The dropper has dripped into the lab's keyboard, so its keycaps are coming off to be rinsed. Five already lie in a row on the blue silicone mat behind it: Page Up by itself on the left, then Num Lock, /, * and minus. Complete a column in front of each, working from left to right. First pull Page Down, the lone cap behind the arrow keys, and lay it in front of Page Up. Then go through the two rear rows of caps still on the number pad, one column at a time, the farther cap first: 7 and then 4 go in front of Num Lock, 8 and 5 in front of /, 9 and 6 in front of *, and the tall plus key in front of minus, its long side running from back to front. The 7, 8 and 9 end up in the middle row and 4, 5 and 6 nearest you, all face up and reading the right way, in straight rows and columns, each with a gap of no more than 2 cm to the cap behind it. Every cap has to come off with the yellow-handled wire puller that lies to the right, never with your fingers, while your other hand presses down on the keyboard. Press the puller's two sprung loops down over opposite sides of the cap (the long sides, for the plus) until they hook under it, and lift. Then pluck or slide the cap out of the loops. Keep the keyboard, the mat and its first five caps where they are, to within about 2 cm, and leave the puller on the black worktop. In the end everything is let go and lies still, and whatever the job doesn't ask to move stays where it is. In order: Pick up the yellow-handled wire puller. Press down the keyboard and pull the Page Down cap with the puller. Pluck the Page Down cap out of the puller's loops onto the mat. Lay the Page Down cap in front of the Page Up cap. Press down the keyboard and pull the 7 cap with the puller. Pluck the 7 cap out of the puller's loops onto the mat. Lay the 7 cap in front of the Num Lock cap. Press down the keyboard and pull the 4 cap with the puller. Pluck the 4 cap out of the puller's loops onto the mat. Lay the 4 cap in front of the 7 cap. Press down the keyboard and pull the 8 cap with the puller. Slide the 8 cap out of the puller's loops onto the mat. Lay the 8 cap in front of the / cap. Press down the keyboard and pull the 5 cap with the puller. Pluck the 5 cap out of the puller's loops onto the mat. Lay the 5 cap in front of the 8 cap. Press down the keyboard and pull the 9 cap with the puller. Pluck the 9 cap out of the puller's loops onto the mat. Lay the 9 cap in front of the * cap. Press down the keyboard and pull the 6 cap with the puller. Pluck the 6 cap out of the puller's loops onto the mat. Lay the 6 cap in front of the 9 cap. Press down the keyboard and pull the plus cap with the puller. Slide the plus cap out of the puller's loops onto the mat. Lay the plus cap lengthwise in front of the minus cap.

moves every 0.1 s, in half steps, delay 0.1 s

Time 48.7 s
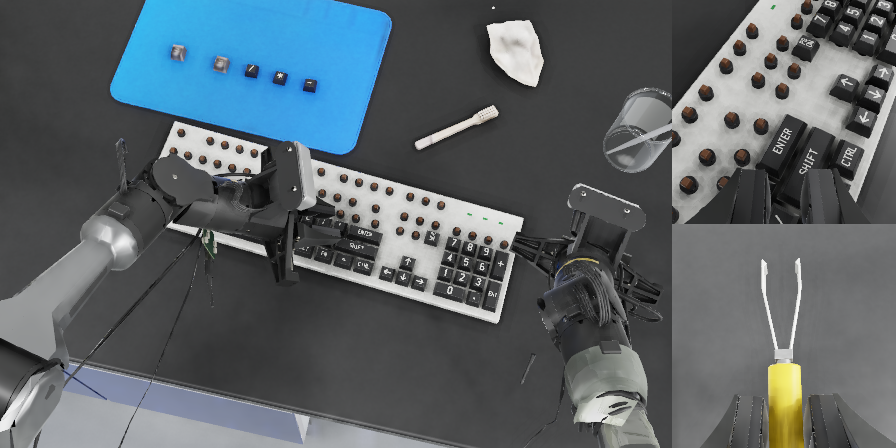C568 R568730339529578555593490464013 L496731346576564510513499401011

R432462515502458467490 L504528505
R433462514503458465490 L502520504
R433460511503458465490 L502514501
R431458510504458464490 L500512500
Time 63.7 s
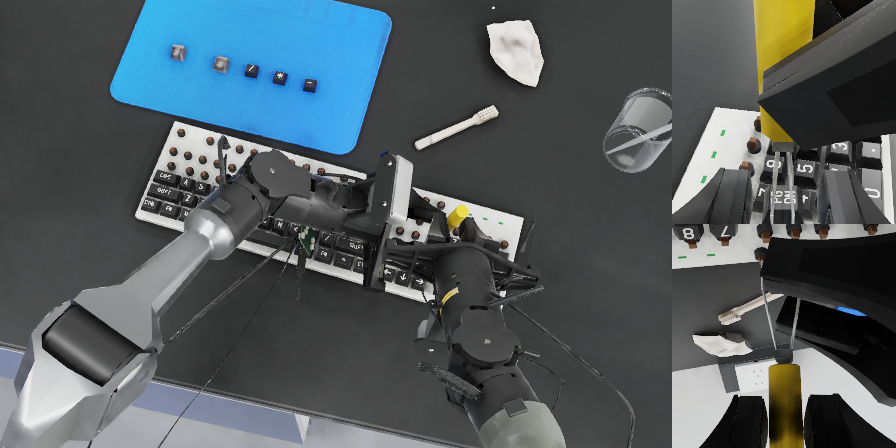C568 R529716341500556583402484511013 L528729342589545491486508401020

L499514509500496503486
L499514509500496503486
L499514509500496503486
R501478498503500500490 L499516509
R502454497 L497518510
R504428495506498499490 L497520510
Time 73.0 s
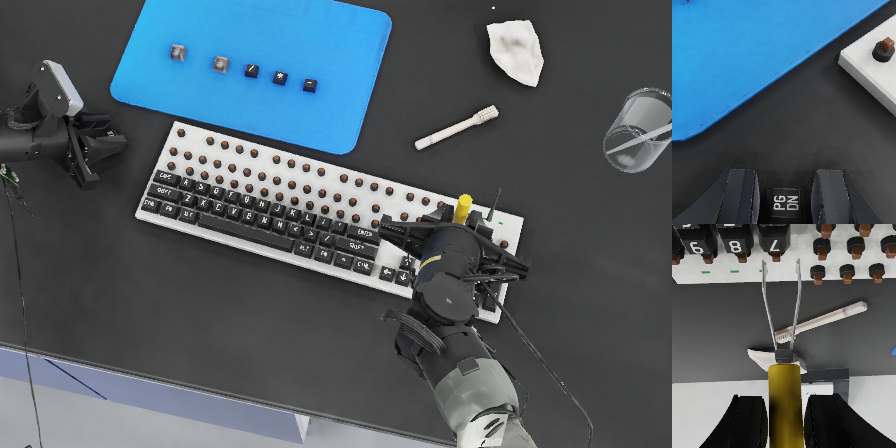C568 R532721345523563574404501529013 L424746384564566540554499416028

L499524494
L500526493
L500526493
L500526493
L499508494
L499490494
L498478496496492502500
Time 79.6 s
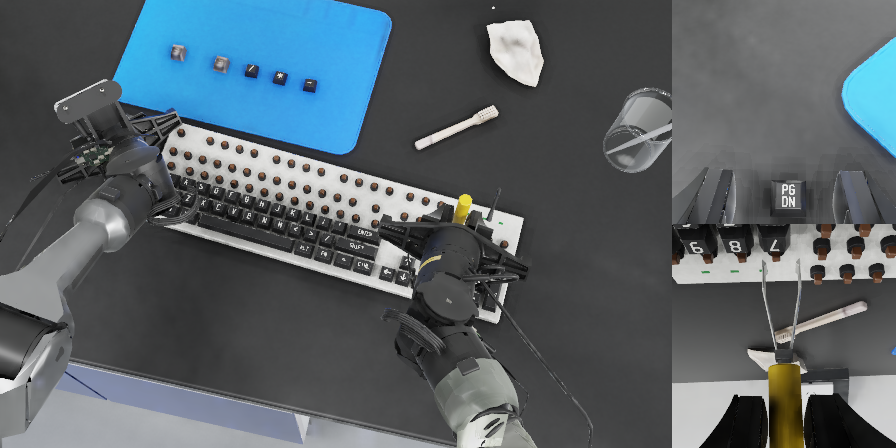C568 R532721345523563574404501529013 L421743383459566563585502553037

L495512516506510512500
L495516514503510512500
L496516512503508512500
L495514511503508512500
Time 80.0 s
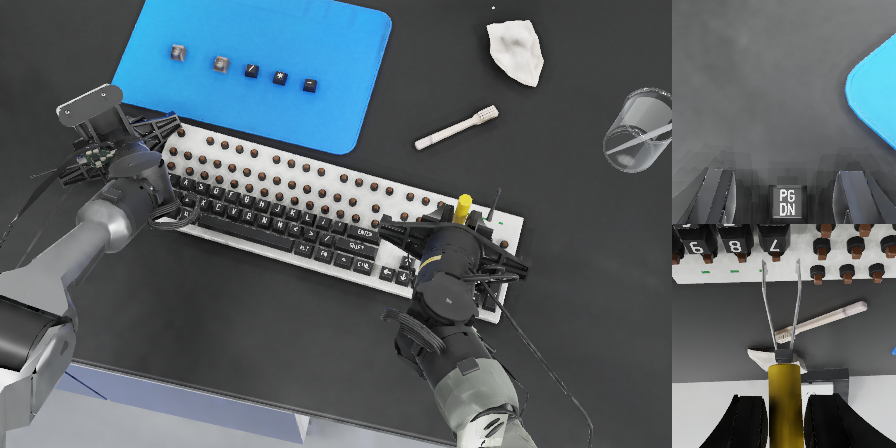C568 R532721345523563574404501529013 L421746384459565564585502552037

L495516511503508512500
L494516508502510511500
L495514506501510513500
L496514505498510513463
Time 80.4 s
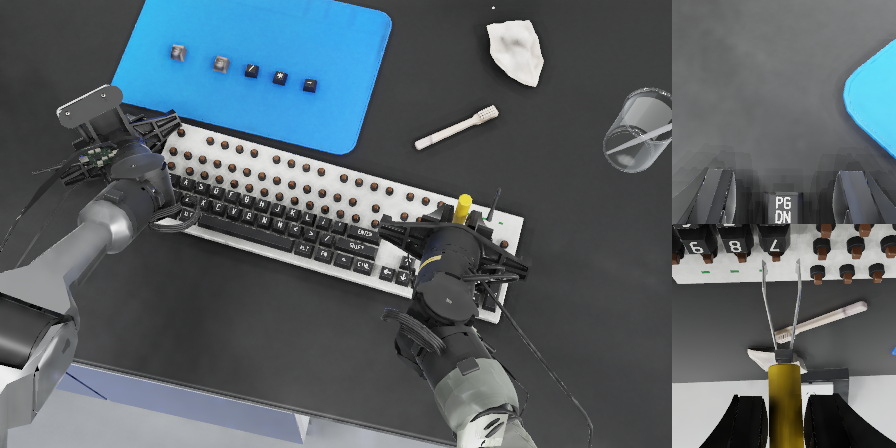C568 R532721345523563574404501529013 L421747385459564565585500553037

L495514504498510513463
L493514503498508513478
L493512503498508513485
L493512503498508513485
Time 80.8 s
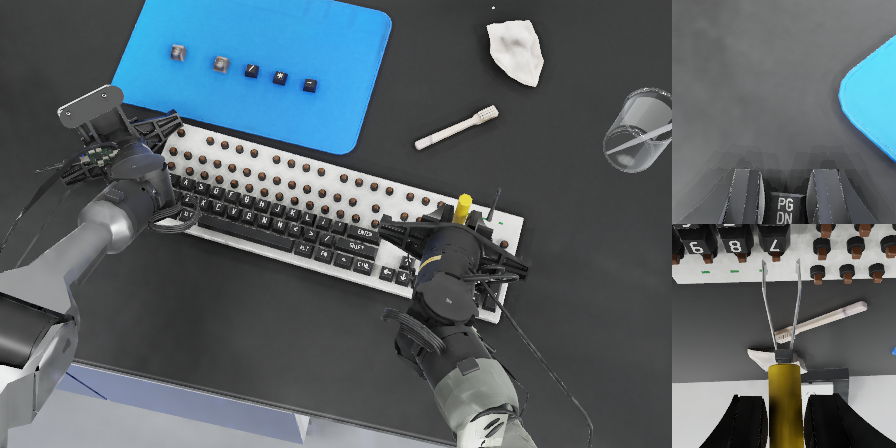C568 R532721345523563574404501529013 L421747385460564566585500552016

L493512503498508513485
L493496503498508513490
L493480503498510513490
L500462510498514513490
L504444518497520510490
L519434536500534507490
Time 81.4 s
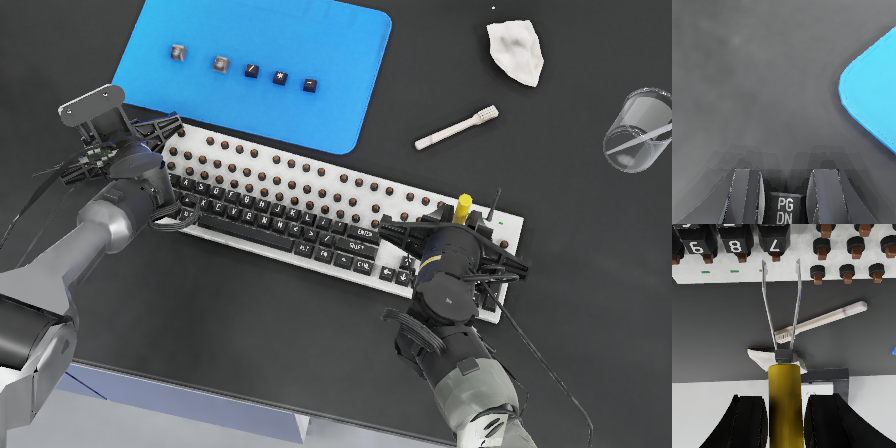C568 R532721345523563574404501529013 L422746385461566565586502550016

L530428554502546504490
L540428564505554504490
L544430566505558504490
L545432564509558504490
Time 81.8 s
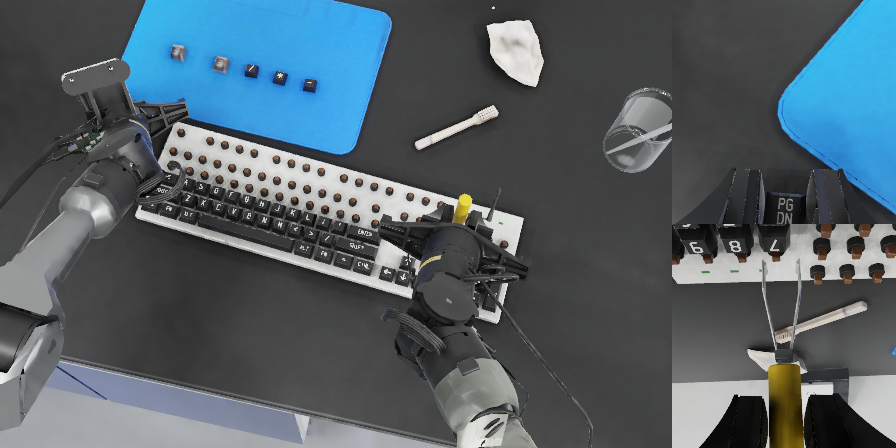C568 R532721345523563574404501529013 L426740390475569568594502533016

L544436559512556504490
L536452546514544505490
L537464541516544505490
L537468541519544504490
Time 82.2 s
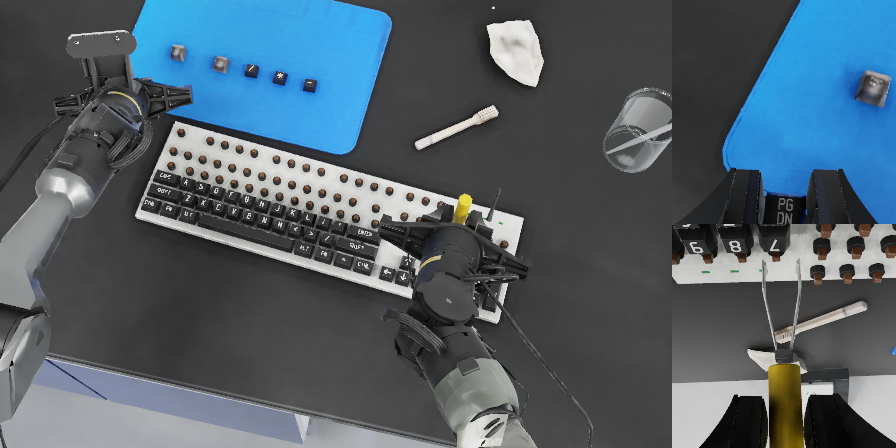C568 R532721345523563574404501529013 L431736396492571570599501510016

L532466541522540504490
L527460542524536505490
L524458542525532503490
L523454544526532502490
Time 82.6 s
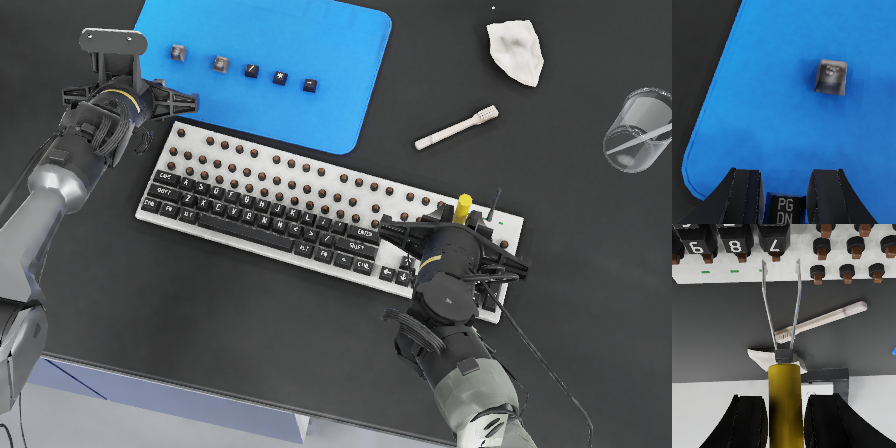C568 R532721345523563574404501529013 L435738398505572569600501492016

L520452541526526502490
L515454541526524502490
L512454541526522502490
L508454540526520502490
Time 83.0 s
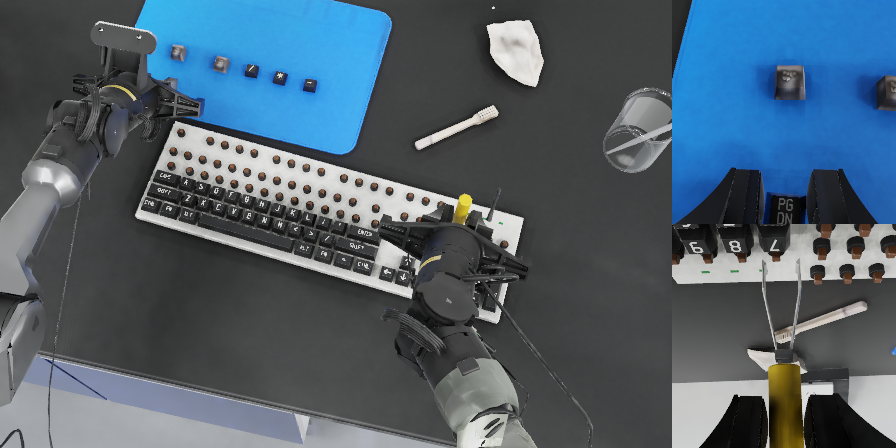C568 R532721345523563574404501529013 L439739400516571568597500476016

L500454537525510503490
L494454533522502504490
L491454530522498504490
L492454529522498501490
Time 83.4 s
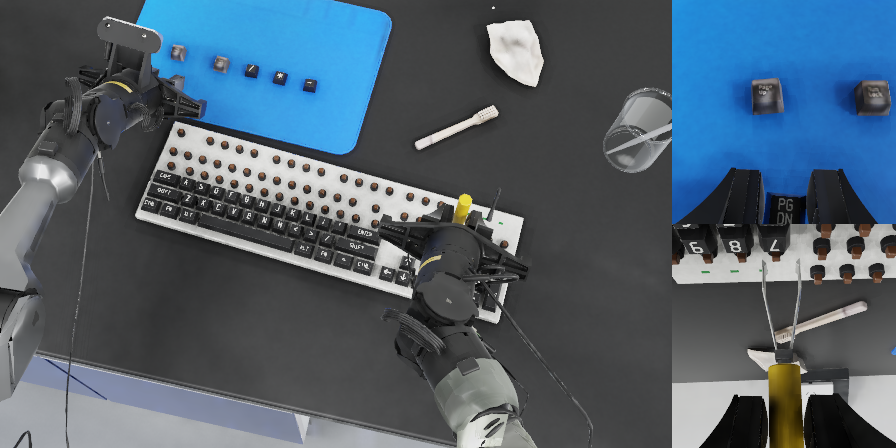C568 R532721345523563574404501529013 L441739401522570568595500469016

L492454529522498501490
L489454529522496501490
L489454529520496502490
L487454528520496502490
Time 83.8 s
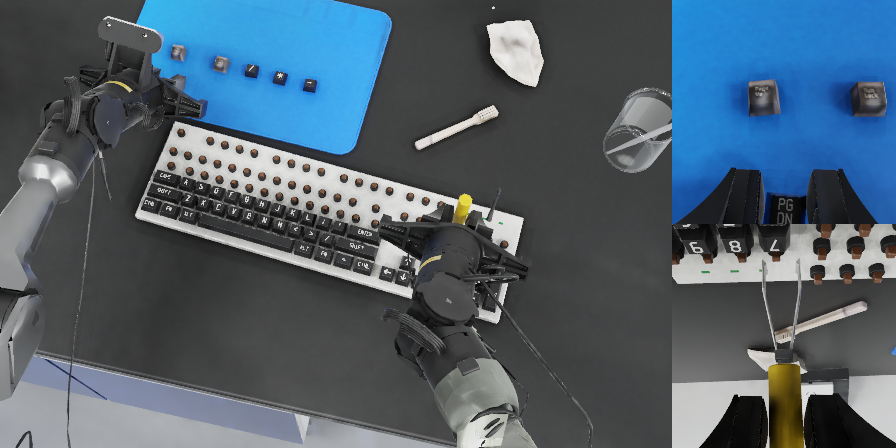C568 R532721345523563574404501529013 L441739401523570568595500468016

L487454528522496504490
L489454529522496504490
L487454528522496504490
L489454529522496504490
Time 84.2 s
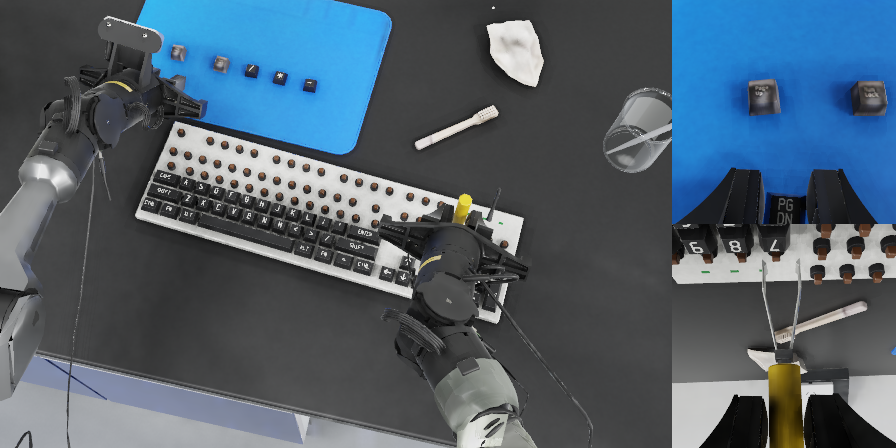C568 R532721345523563574404501529013 L441739401523570567595500468016

L489454529523496502490
L489454529522496501490
L489454529520496502490
L489454529522496501490
L489454529522496501490
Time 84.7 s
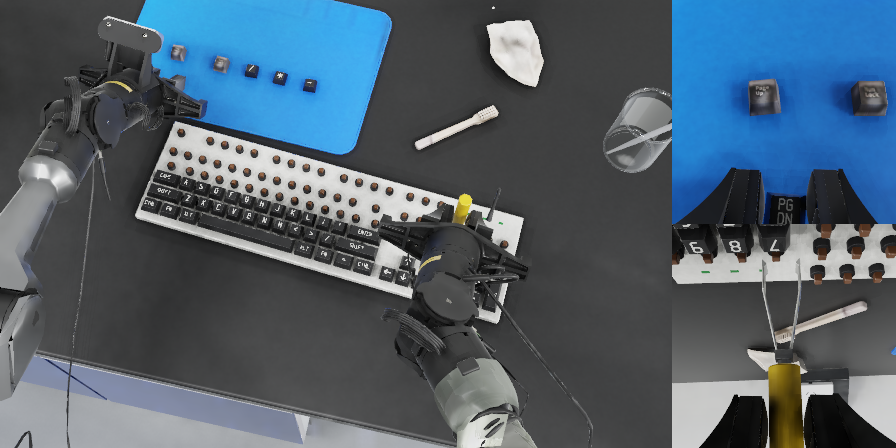C568 R532721345523563574404501529013 L441739401523570567595500468016

L489454529522496504490
L487454528522496504490
L487454528522496504490
L489454529523496502490
